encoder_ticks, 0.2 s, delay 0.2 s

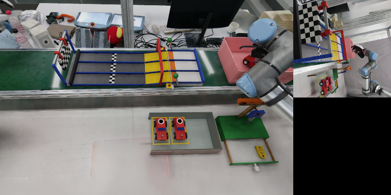R joints 69 -63 95 -102 70 -242, 721 -675 259, 0 0 -100, 52 -86 0, 38, tips -20 112 195, -18 165 197, -17 126 121, -38 126 106, -58 118 91. L joints -73 -110 -99 8 89 16, 772 412 476, 5 -99 15, 100 5 0, 55, tips 6 101 198, 2 170 198, 8 123 121, 30 123 107, 51 116 93. Camera 183 -26 823, 52 -8 -85, -7 -100 5
2829,1329,3125,887,2843,-708,38,-20,112,195,-18,165,197,-17,126,121,-38,126,106,-58,118,91,1215,800,919,2143,3063,2230,55,6,101,198,2,170,198,8,123,121,30,123,107,51,116,93

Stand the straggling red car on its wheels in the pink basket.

2827,1328,3122,890,2842,-706,40,-20,112,195,-18,164,196,-17,126,121,-38,126,106,-58,118,91,1215,800,919,2143,3063,2230,58,6,101,198,2,169,198,8,123,121,30,123,107,51,116,93
